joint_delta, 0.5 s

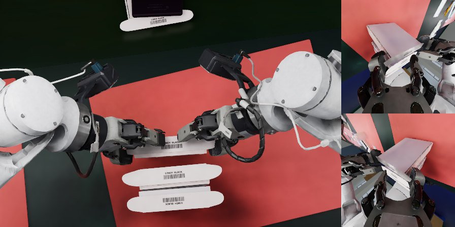R joints -40 -46 38 -108 20 52 62, 345 -43 190, -6 64 -77, -14 -76 -63, 62. L joints 28 -46 -23 -102 -30 38 -58, 348 45 187, -13 -62 -77, 5 -78 62, 62. Camera 238 15 919, 21 -3 -98, -14 -99 0

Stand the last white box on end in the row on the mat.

R516494484512516500512499 L500497498501487509490498
